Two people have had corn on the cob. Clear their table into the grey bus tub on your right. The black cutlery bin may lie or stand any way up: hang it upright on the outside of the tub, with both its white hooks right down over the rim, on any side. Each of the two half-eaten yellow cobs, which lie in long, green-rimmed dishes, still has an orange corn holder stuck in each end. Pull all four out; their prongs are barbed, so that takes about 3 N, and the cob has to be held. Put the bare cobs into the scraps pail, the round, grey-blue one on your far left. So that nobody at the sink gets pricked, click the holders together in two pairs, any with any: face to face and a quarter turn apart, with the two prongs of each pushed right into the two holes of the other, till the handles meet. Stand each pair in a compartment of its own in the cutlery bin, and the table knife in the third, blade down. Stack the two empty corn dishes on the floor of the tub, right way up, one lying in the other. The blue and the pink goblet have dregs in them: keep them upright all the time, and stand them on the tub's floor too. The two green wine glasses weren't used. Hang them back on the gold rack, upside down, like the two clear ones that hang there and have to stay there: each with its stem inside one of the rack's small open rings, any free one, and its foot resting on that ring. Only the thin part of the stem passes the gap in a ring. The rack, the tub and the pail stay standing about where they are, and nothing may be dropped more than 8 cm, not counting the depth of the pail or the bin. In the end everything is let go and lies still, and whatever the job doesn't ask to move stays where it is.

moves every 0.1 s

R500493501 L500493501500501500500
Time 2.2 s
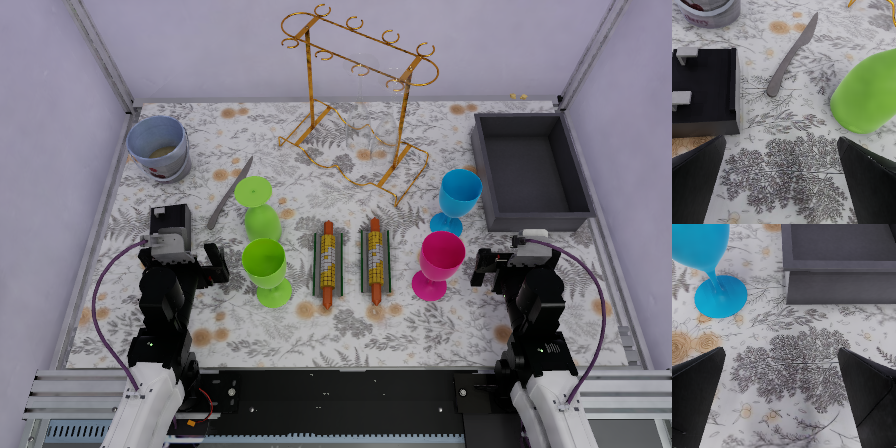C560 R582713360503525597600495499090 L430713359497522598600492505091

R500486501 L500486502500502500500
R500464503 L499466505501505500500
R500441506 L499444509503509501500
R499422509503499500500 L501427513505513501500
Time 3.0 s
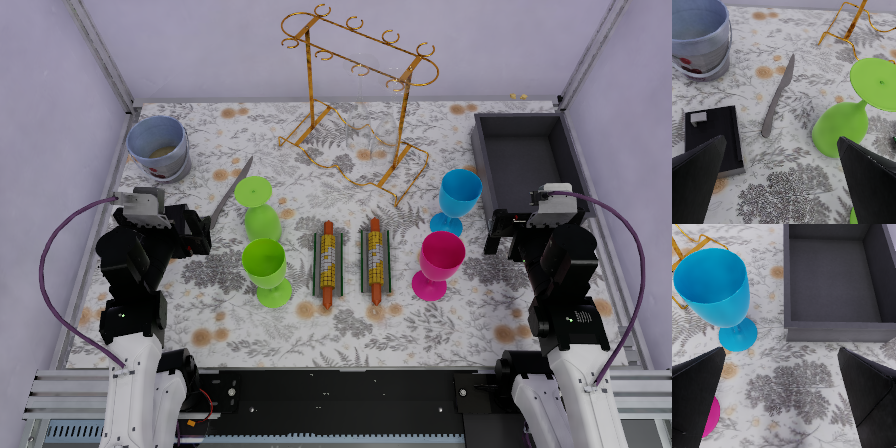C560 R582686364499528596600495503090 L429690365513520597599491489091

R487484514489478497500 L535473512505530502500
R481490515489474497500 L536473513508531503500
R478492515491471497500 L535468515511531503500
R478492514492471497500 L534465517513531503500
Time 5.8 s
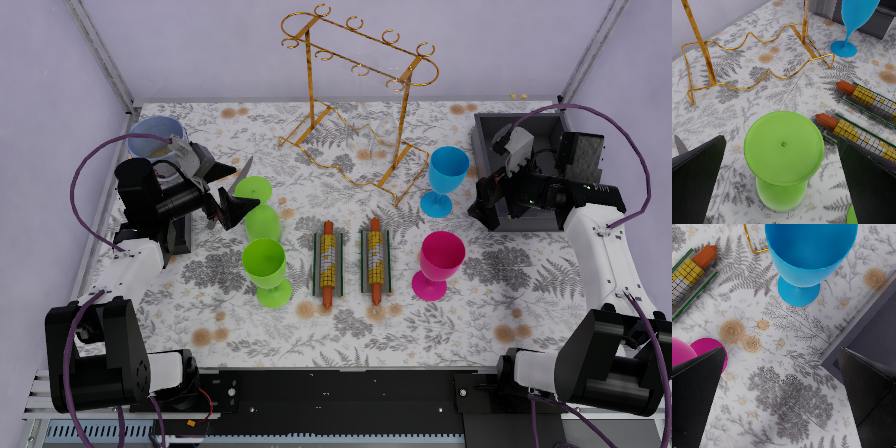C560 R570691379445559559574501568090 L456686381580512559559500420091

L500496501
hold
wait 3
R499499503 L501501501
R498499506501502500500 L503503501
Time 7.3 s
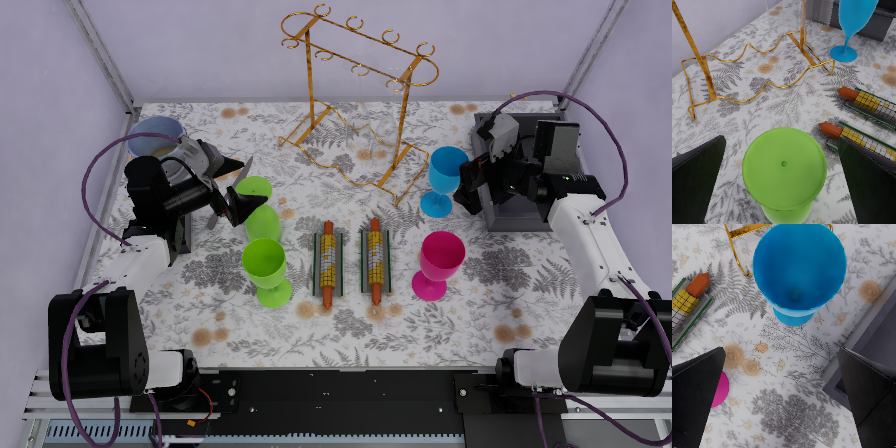C560 R564692387450559563579502561090 L460686383582509557557505418091

R501498516502507499500 L499522499495497499500
R501498516502507499500 L499523500495497499500
R500498516502506499500 L500525499495498499500
R500498514502505499500 L499523499495498499500
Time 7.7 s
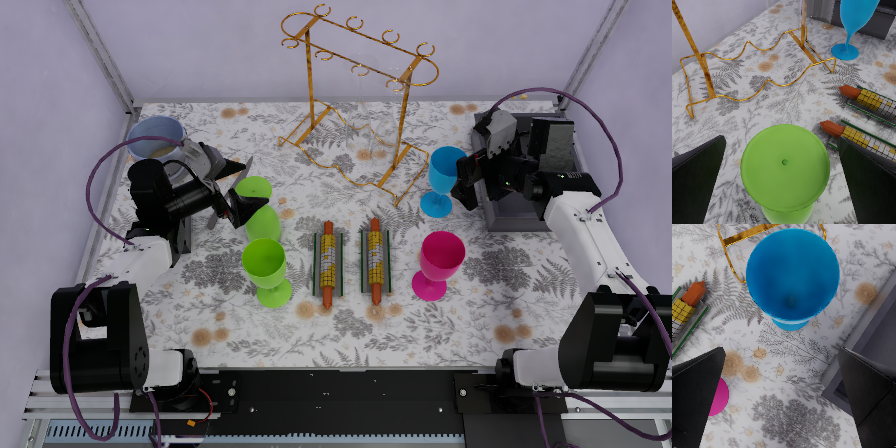C560 R564692389452559565582502558090 L460688383581509557557505418091

R501498512502504499500 L499521498495498500500
R502498510502504499500 L499519498495497500500
R502498509502504499500 L499518497495497500500
R502498509502503499500 L499518497495497500500
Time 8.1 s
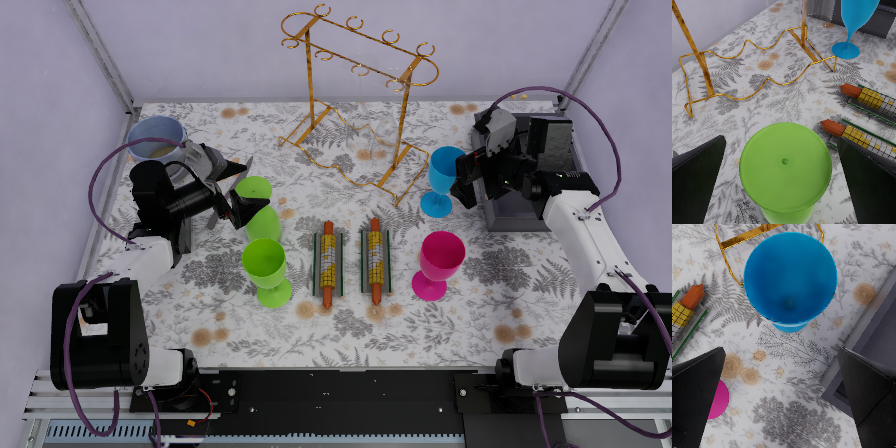C560 R564691389453559566582502557090 L460689383581509557557505418091

R502499509502503498500 L499517497495498500500
R502499508 L498517498495498500500
R501499505 L498516498495498499500
R501499502 L498515498495498500500
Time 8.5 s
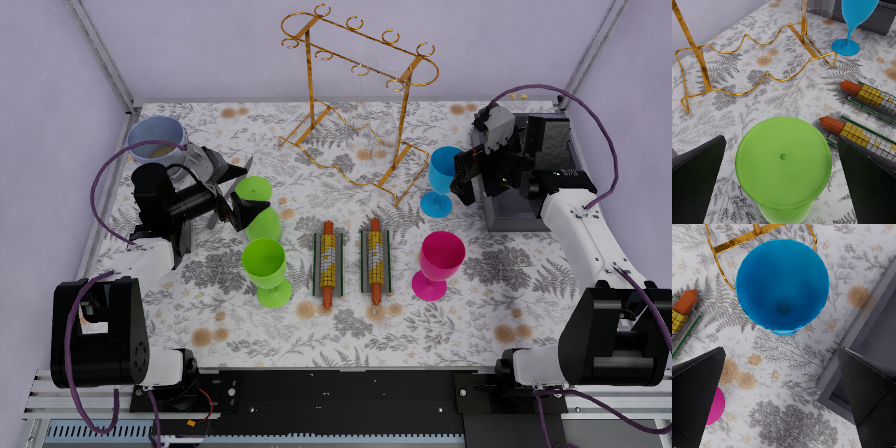C560 R564691391456559568584500555090 L460692383581510558558503418091

L499509499497498500500
L499502500
hold
hold
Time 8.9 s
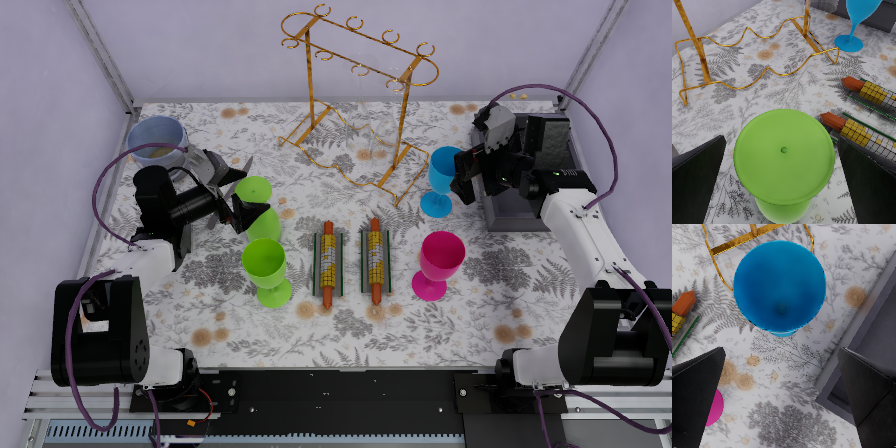C560 R564691392456559568584500554090 L460694383580511559559502419091

hold
hold
R498501500500501501500 L501500499499500499470
R497503501500503501500 L501500499499500499470
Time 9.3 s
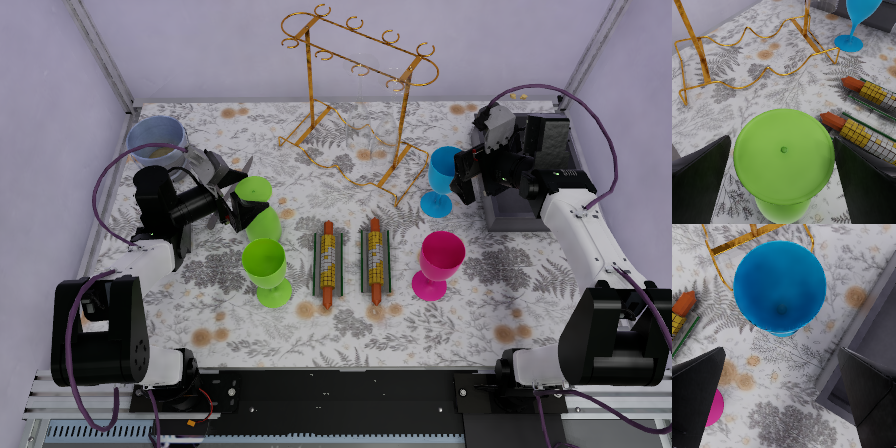C560 R564691392456558568584500554090 L460694383580511559559501419079

R494508503500509501500 L500500499500500500478
R491514504501514501500 L500500499500500500487
R490522507500518501500 L500500499500501500487
R491525509500521501500 L500500499500501500487
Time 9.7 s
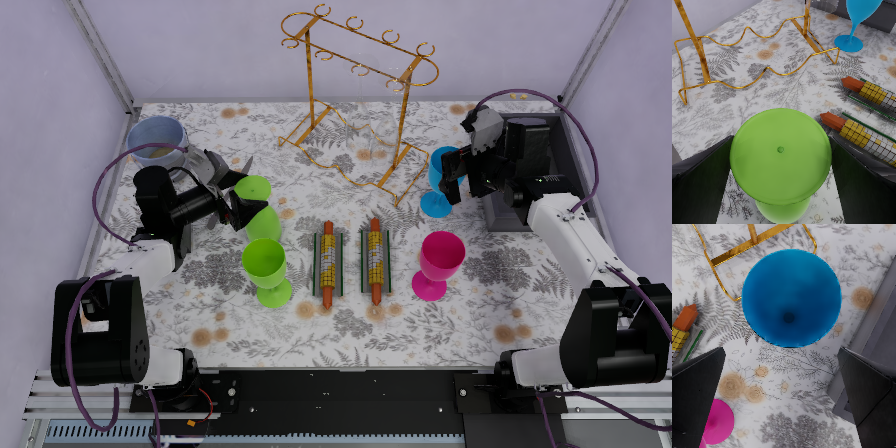C560 R559694393462558572588500547090 L460694383580511559559501419075

R495522518502519500500 L500497499
R498524524502516500500 L500495499
R503523520500511500500 L500495499
R503524517499508500500 L500489500
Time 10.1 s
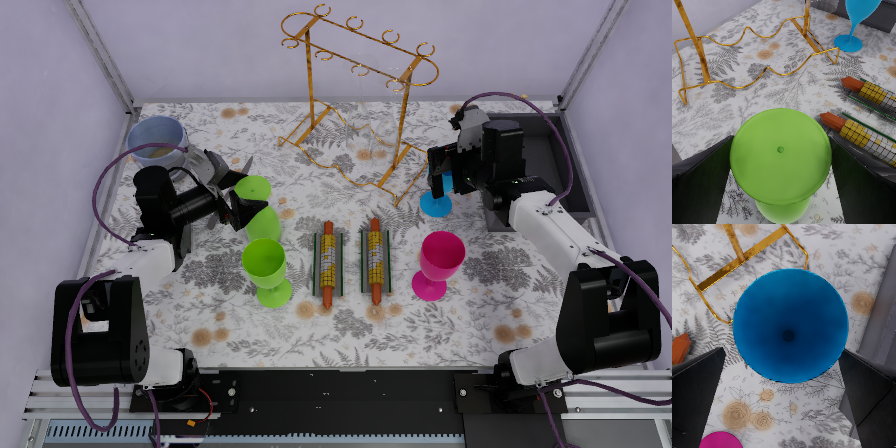C560 R556699399471557577593500536090 L460694383580511559559501419075

R501519515499505500500 L500484501
R499516515 L500481501
R499513511 L500480503
R500506509 L500477504
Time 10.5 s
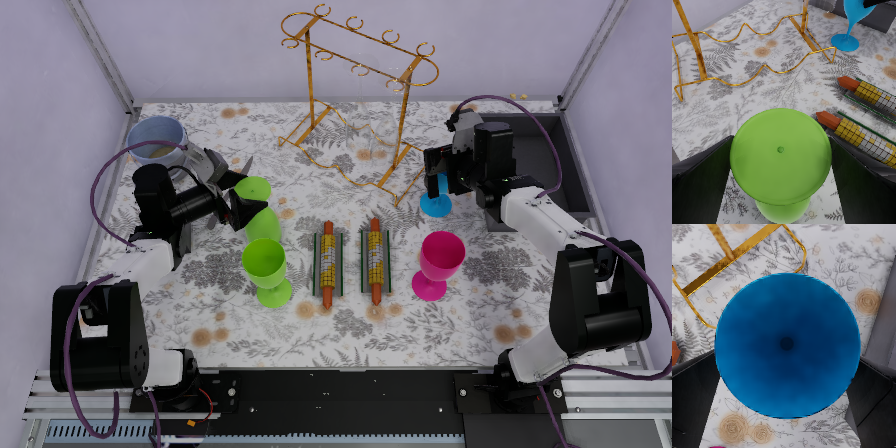C560 R556705402473559576594500534090 L460693382580513559559498420075

R500499509503501500500 L500475505503501500490
R500498509503501500500 L500474505504501500490
R500500508 L500473505504501500490
R500502507 L500474504504501500490
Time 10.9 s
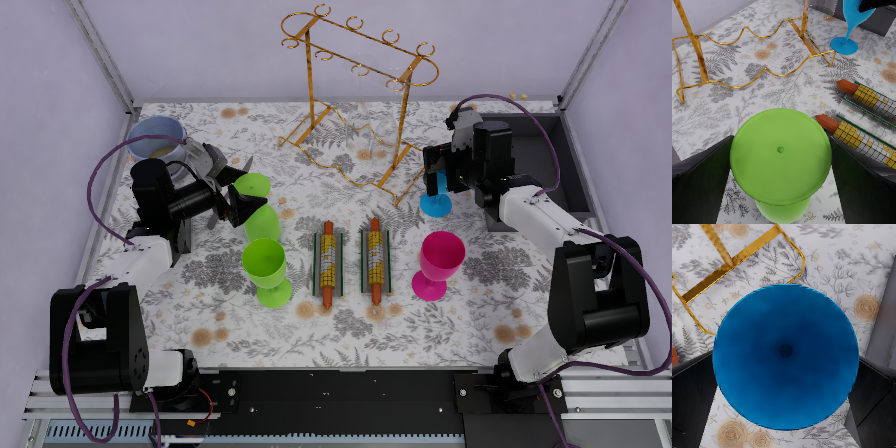C560 R556705403473558577594500533090 L460691383580513559559498420075

R500501505 L500475504504501500490
R500500504 L500475504505501500490
R500500503 L500477504505501500490
R501500503 L500479504505501500490
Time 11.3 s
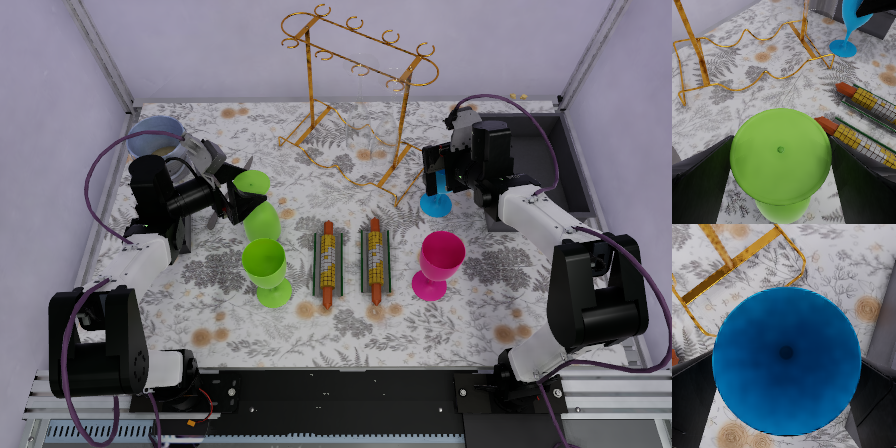C560 R555705404472557577594500534090 L460689383580513559559497420075

R501500503 L500480503505501500490
R501500503 L500480503505501500490
R501500502 L500480504505501500490
L500480504505501500490
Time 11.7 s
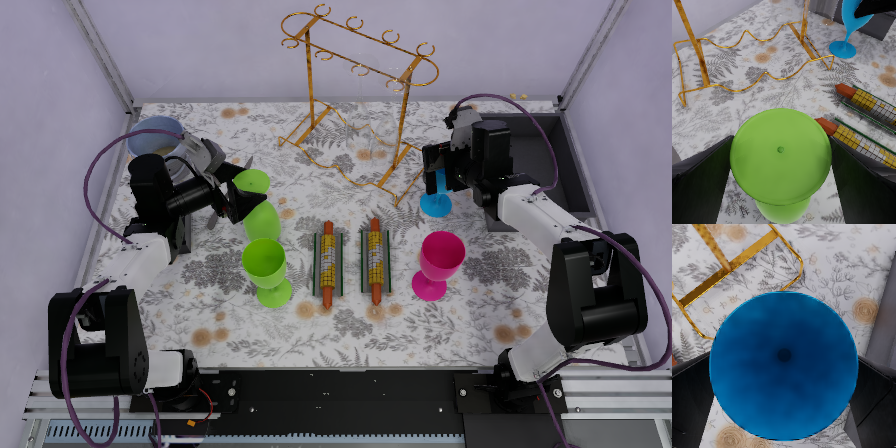C560 R555705405473557578594500533090 L460688383580513559559497420075

L500483503505501501490
L500490501503501500490
L500497499
hold
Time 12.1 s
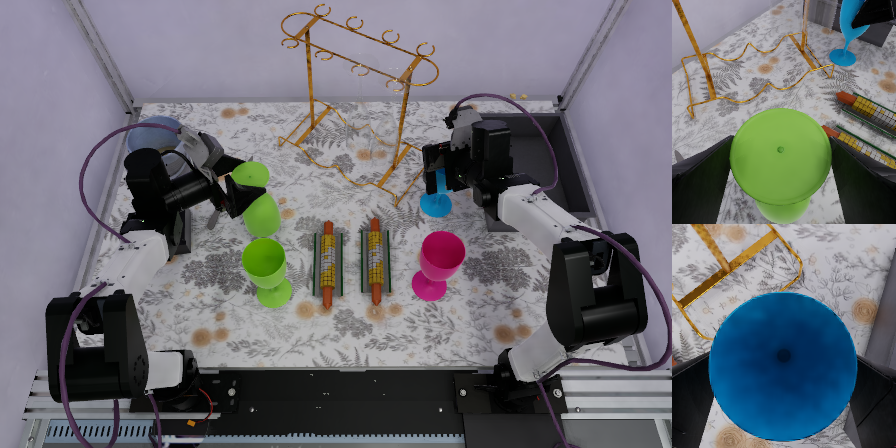C560 R556705405473557578595500533090 L460683384581511558558501419075

hold
hold
hold
L500502501
hold
hold
L499502501
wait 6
R500500500500500500469 L500497503500499501490
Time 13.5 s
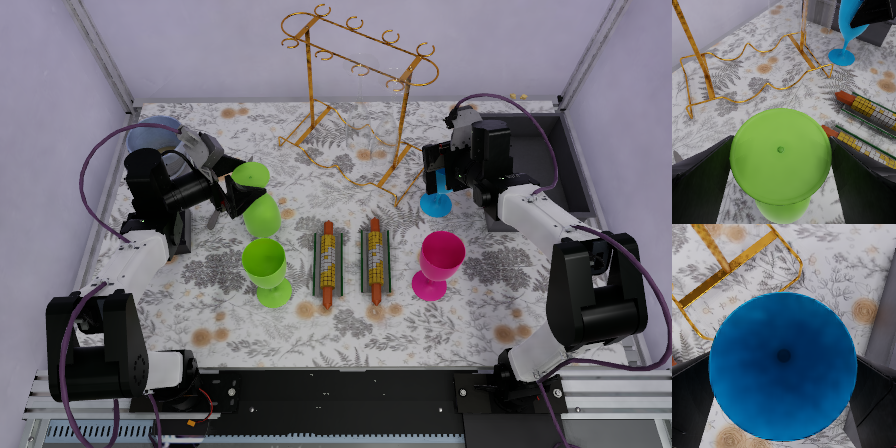C560 R556705405473557578595500533086 L460684383581511558558500419075

R500500500500500500469 L499492505500498501490
R500500500500500500478 L498479513500495501490
R500500500500500500482 L496467520500492501490
R500500500500500500482 L495460525500490501490
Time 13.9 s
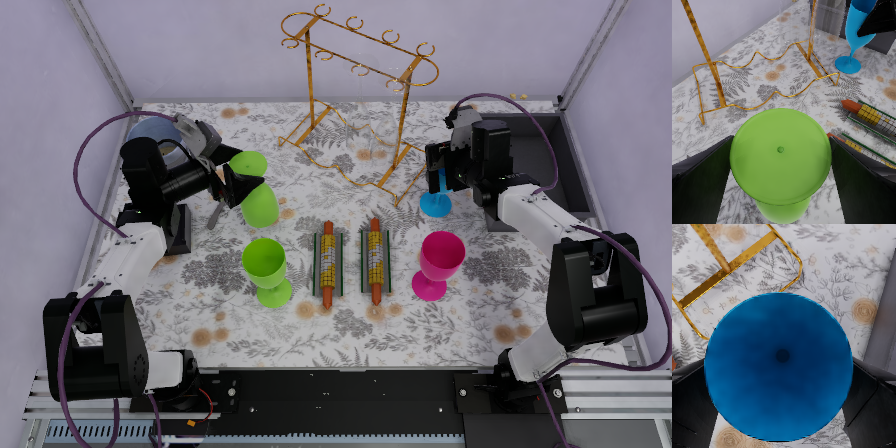C560 R556705405474557578595500533078 L459676387579510561561503421075

R500500500500500500482 L496461526498489500490
L497472522496490500490
R501494500 L496476524494489499490
R501488499 L496476525494488499490
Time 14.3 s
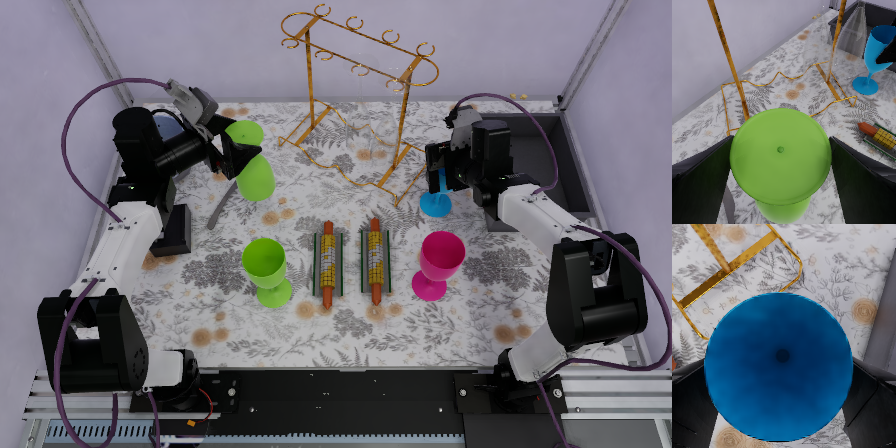C560 R556705405474557578595500533078 L459664395574509567567505426075

R502486499 L496477524494489499490
R504467498 L498475531495488500490
R507450495 L499474537495487500490
R510439494 L501477541495487500490
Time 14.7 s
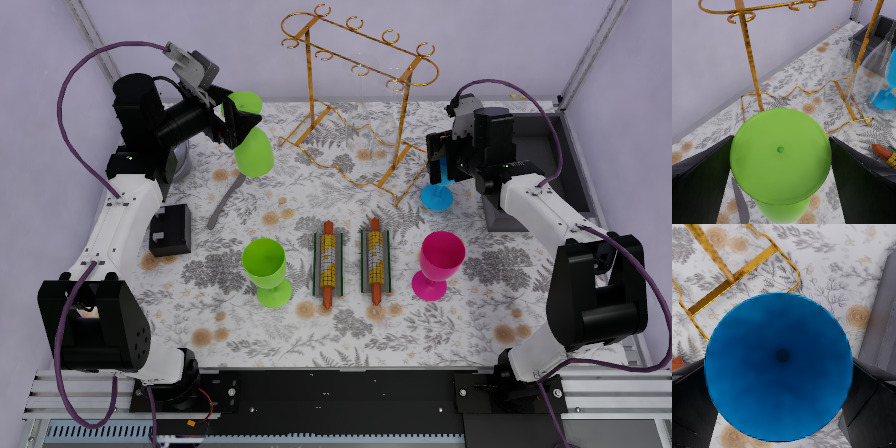C560 R555696407474557578595500533078 L459654405568510573573505432075

R511437492 L500482539495487499490
R514445488 L499486535495487499490
R513468486496500499490 L498492524496490499490
R521479490495503499490 L499488526497490499490
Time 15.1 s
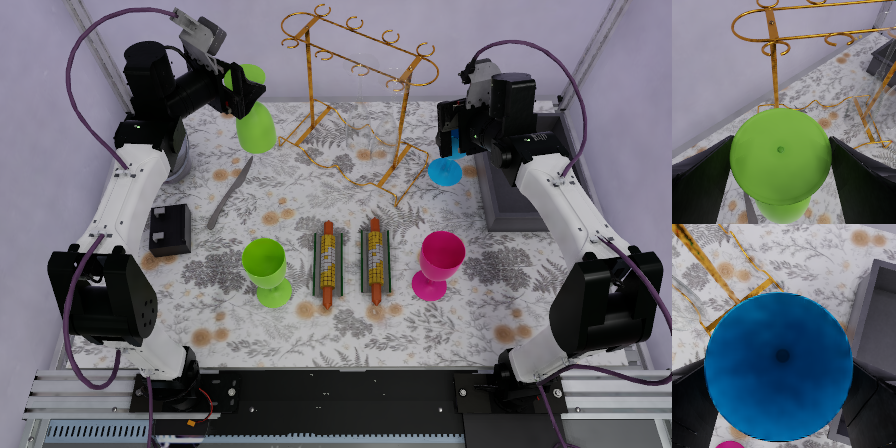C560 R557679408474554580595499531078 L459650415561512578579503438075

R529483495495506499490 L501484530498489500490
R532482499497508499490 L502480532499490500490
R538486507498511499490 L504484528499491500490
R541498511497513499490 L503492522497492499490
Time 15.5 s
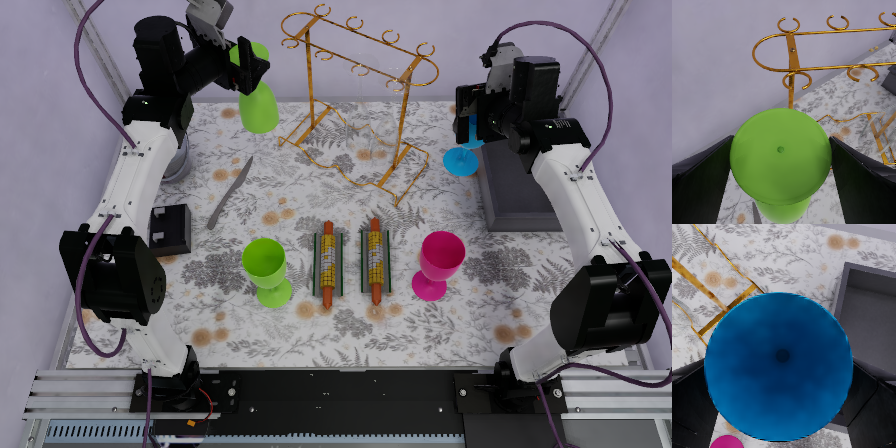C560 R565671409480553582597499524078 L461645425556512582582504444075

R546508514495516500490 L504493520497492499490
R540510511495514500490 L504494515498493499490
R541506511496515500490 L507496511499495499490
R541500512498515500490 L510498508500496499490
